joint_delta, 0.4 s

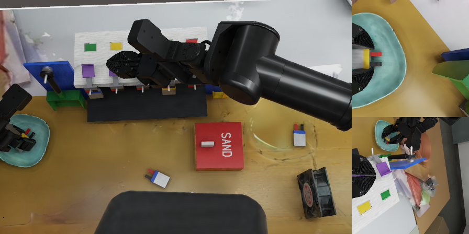R joints -57 -31 72 -105 -57 39 4, 456 126 282, 28 77 -57, 94 -34 0, 0. L joints -31 63 -60 -88 39 49 -20, 358 413 22, 12 -10 -99, -65 -76 -1, 33. Camera 96 1 1104, 27 -1 -96, -4 -100 0

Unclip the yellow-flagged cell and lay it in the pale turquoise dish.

L501500500500500499500512
